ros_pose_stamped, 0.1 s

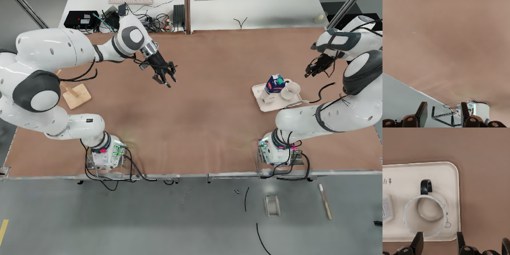R 363 -735 206, -2 4 -100, 19 -98 -4, 42. L 270 93 290, -43 -49 -75, 78 -62 -4, 42. Camera -297 -16 1061, 37 1 -93, -2 -100 -2
right_pose: {position: {x: 0.3631, y: -0.7347, z: 0.2055}, orientation: {x: -0.995, y: -0.097, z: 0.008, w: 0.020}}
right_gripper: {position: 0.0422}
left_pose: {position: {x: 0.2702, y: 0.0932, z: 0.2898}, orientation: {x: 0.841, y: 0.412, z: -0.324, w: 0.135}}
left_gripper: {position: 0.0420}

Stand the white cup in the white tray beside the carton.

finished: true
